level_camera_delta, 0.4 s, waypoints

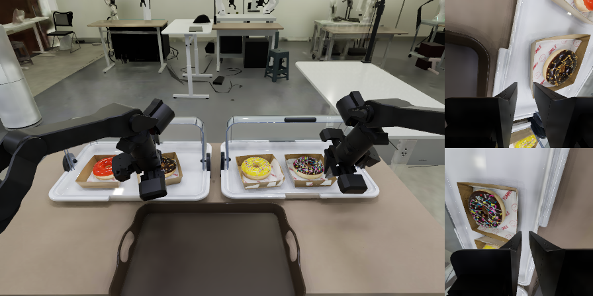R 289 460 591, -19 92 34, 8 36 -93, 10. L -180 467 586, 2 92 40, -24 -38 89, 21. Camera 553, 0 54 84, 100 0 0

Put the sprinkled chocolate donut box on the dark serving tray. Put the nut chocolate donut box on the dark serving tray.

R496506505498505504501 L510508506499494495501
